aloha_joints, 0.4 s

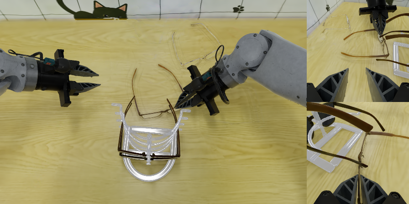R joints -26 -53 -15 -60 41 -23 62, 366 -78 37, -29 70 -65, 93 37 -1, 3. L joints 33 -27 -1 -86 -49 -4 -43, 410 139 106, 18 -79 -59, -98 -22 0, 25. Camera 99 -10 849, 32 0 -95, 0 -100 0
[0.573, -0.478, -0.012, -1.497, -0.850, -0.075, -0.743, 0.31, -0.457, -0.927, -0.256, -1.046, 0.721, -0.405, 1.076, 0.03]

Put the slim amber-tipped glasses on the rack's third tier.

[0.573, -0.478, -0.012, -1.497, -0.850, -0.075, -0.743, 0.32, -0.477, -0.735, -0.271, -1.326, 0.452, -0.499, 0.711, 0.00]
